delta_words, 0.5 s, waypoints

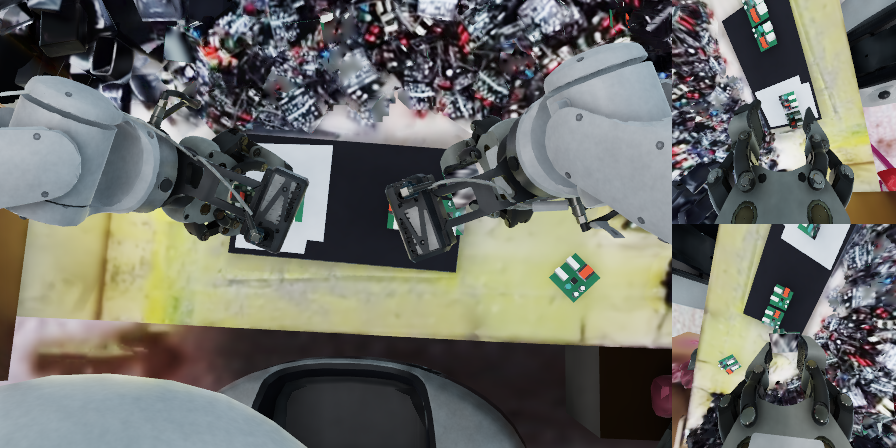R -4 847 158, -42 91 1, -33 -16 93, 35. L -209 841 149, 46 89 0, -42 21 -88, 54. Camera 942, -16 98 14, 99 16 0

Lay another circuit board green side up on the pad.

R left 88 up 40 near 18 tipnear 13 cw 15 tipleft 34 close 11 L left 7 up 38 near 12 tipaway 17 cw 19 tipright 33 open 6
